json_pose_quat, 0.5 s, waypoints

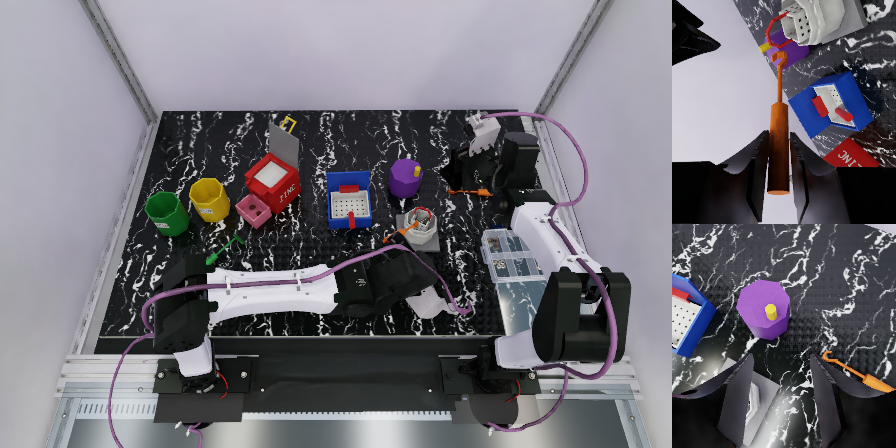R 417 -243 190, 80 43 -42, 46 -89 -2, 42. L 222 -103 205, 69 -45 -57, -35 49 -80, 16. Camera -176 11 952, 51 1 -86, 0 -100 -1
{"right": {"position": [0.417, -0.243, 0.190], "rotation": [0.136, -0.818, -0.196, -0.523], "gripper": 0.042}, "left": {"position": [0.222, -0.103, 0.205], "rotation": [0.263, -0.335, 0.822, -0.379], "gripper": 0.016}}

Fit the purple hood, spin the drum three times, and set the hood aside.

{"right": {"position": [0.453, -0.212, 0.156], "rotation": [0.178, -0.780, -0.273, -0.534]}, "left": {"position": [0.189, -0.063, 0.196], "rotation": [0.221, -0.257, 0.851, -0.402], "gripper": 0.000}}
